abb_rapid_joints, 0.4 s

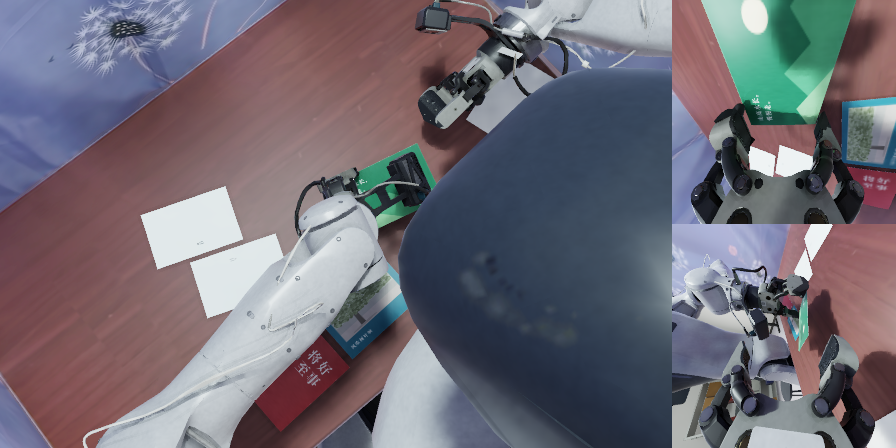R joints -61 -24 40 -83 43 -42 65, 315 -211 148, -1 97 -25, 33 -23 -92, 102. L joints 35 -72 -3 -101 64 -20 -65, 309 -59 59, 23 -31 -92, -92 24 -31, 88. Camera 171 98 1064, 13 -12 -98, -67 -74 0
T_ROB_R: MoveAbsJ [-61.4,-23.6,40.0,-82.8,42.7,-41.7,65.3], vmax, fine, tool0;
T_ROB_R: g_MoveTo 101.5;
T_ROB_L: MoveAbsJ [34.8,-72.1,-3.5,-100.8,64.2,-20.2,-64.6], vmax, fine, tool0;
T_ROB_L: g_MoveTo 87.5;

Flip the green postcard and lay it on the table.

T_ROB_R: MoveAbsJ [-61.5,-23.2,40.1,-82.8,42.3,-42.1,65.2], vmax, fine, tool0;
T_ROB_R: g_MoveTo 102.3;
T_ROB_L: MoveAbsJ [34.8,-85.9,-6.9,-83.6,51.1,-17.9,-78.5], vmax, fine, tool0;
T_ROB_L: g_MoveTo 76.8;
